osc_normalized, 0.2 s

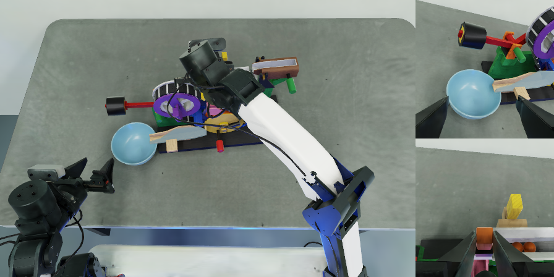R 456 13 258, 76 7 -65, 10 -100 1, 16. L 239 271 201, 87 -24 -44, -12 -95 29, 69. Camera -2 7 851, 43 2 -90, 2 -100 -1

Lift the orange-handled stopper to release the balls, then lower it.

[0.006, 0.006, 0.011, 0.000, -0.015, -0.001, 1.00, 0.000, 0.000, 0.000, 0.000, 0.000, 0.000, -0.58]
